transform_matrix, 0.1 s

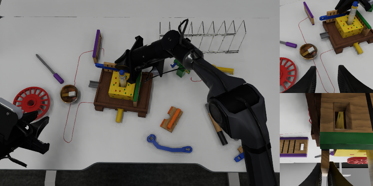R 441 69 93, 9 74 -67, -99 13 1, 7. L 210 252 214, 69 -36 -63, -47 -88 -1, 27. Camera -7 -10 853, 42 1 -91, 2 -100 -1
right matrix: -0.095 -0.991 0.089 0.441 -0.659 0.130 0.741 0.069 -0.746 0.011 -0.666 0.093; gripper: 0.007
left matrix: 0.552 -0.469 0.689 0.210 -0.300 -0.883 -0.361 0.252 0.778 -0.007 -0.628 0.214; gripper: 0.027

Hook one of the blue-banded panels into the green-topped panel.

right matrix: -0.097 -0.991 0.096 0.435 -0.658 0.136 0.741 0.068 -0.747 0.009 -0.665 0.092; gripper: 0.000
left matrix: 0.553 -0.468 0.689 0.210 -0.299 -0.884 -0.360 0.252 0.778 -0.007 -0.628 0.214; gripper: 0.028
